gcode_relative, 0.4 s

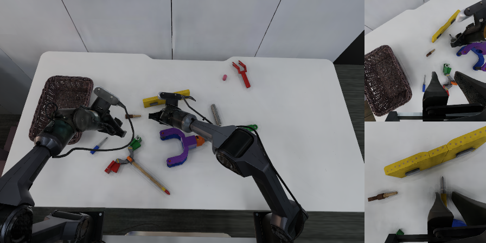R 404 38 21, 39 5 -92, -6 -100 -7, 33. L 318 225 183, 41 -19 -89, -52 -85 -6, 46. Camera -9 15 903, 41 -3 -91, -1 -100 3

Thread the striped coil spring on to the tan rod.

T1 G91 G1 X-5.9 Y1.8 Z18.2 A0.2 B-0.1 C0.0 S33.8
T2 G91 G1 X-32.0 Y-16.2 Z12.9 A13.5 B-4.2 C-26.7 S46.5
